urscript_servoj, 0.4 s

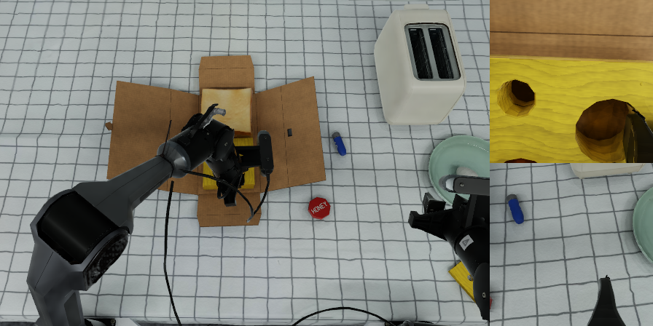R joints -6 40 -34 2 42 0, 217 -317 192, 71 -7 -70, -9 -100 0, 41. L joints -36 113 -80 -10 54 53, 307 32 37, 1 -16 -99, -100 -8 0, 9. Camera -2 7 857, 39 1 -92, 1 -100 0
servoj([-0.1128, 0.6915, -0.5908, 0.0330, 0.7414, -0.0058]) # right
rq_move(149) # right
servoj([-0.6325, 1.9784, -1.3886, -0.1686, 0.9378, 0.9290]) # left
rq_move(232) # left

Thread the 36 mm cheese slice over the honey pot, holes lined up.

rq_move(163) # right
servoj([-0.6306, 1.9834, -1.3894, -0.1703, 0.9316, 0.9318]) # left
rq_move(181) # left
